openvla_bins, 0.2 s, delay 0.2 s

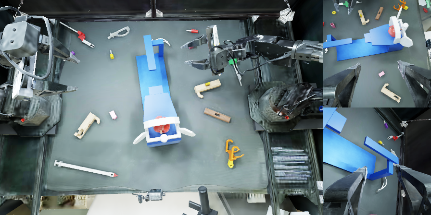R 81 -176 688, -91 3 41, -24 -85 -47, 45. L -203 -76 474, 73 15 67, 2 97 -24, 60. Camera 812, 1 -25 -97

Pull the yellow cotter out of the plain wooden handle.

158 135 152 98 134 123 187 128 128 127 128 128 128 255
